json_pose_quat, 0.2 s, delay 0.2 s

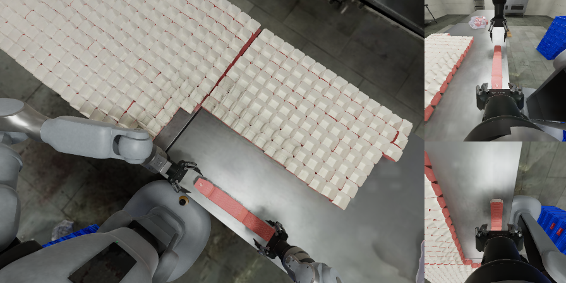R 307 -311 116, -1 35 -94, -100 -4 0, 75. L 295 -20 107, 4 -68 -73, -100 -6 1, 75. Camera 355 -54 975, 12 9 -99, 61 -79 0
{"right": {"position": [0.307, -0.311, 0.116], "rotation": [0.122, -0.708, 0.683, 0.128], "gripper": 0.075}, "left": {"position": [0.295, -0.020, 0.107], "rotation": [0.256, 0.679, -0.635, 0.266], "gripper": 0.075}}

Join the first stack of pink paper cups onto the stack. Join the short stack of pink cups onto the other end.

{"right": {"position": [0.306, -0.312, 0.125], "rotation": [0.123, -0.708, 0.683, 0.128], "gripper": 0.076}, "left": {"position": [0.295, -0.017, 0.116], "rotation": [0.254, 0.676, -0.637, 0.268], "gripper": 0.076}}
